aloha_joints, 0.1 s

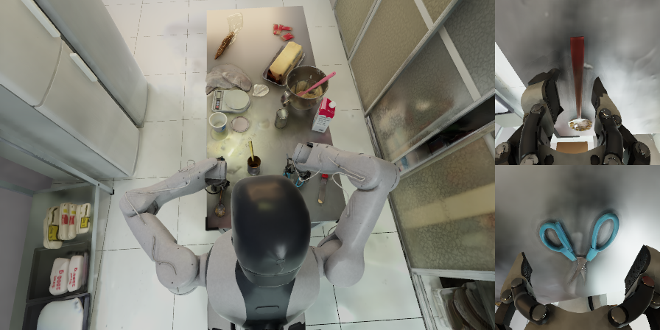R joints -135 69 110 -100 100 36 19, 402 -225 45, 0 0 -100, -46 -89 -1, 121. L joints 7 -49 3 -102 -3 53 -68, 376 156 20, 0 0 -100, -11 -99 0, 36. Camera 13 34 1182, 38 -2 -93, -6 -100 -1
[0.118, -0.856, 0.054, -1.775, -0.059, 0.928, -1.194, 0.30, -2.348, 1.204, 1.913, -1.749, 1.737, 0.625, 0.332, 1.00]

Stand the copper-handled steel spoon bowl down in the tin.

[0.129, -0.858, 0.056, -1.769, -0.059, 0.925, -1.186, 0.30, -2.348, 1.204, 1.913, -1.749, 1.737, 0.625, 0.332, 1.00]
